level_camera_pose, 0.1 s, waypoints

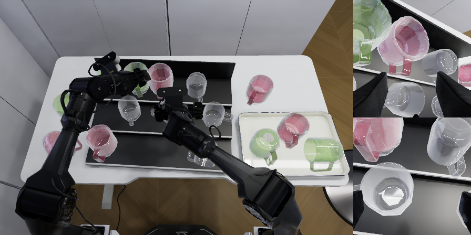R -9 703 404, 1 73 68, 100 -5 4, 99. L -132 621 458, 39 69 61, 84 -54 7, 51. Camera 881, -2 89 46, 100 2 0
R498676351501573568600495504099 L467655365539569561584446507051

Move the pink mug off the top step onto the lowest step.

R505677352505577563600493501100 L469661363532577555590457507050
